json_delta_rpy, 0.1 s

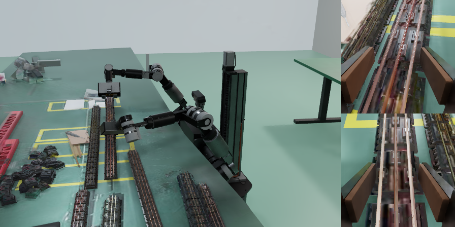R 615 -143 70, 7 75 -66, 100 -7 1, 39. L 642 317 73, 21 -79 -57, -98 -17 -12, 43. Base. Camera 722 2122 835, -20 -92 -34, -98 21 0

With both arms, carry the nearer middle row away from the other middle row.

{"right": {"grip": 0.00}, "left": {"grip": 0.00}}
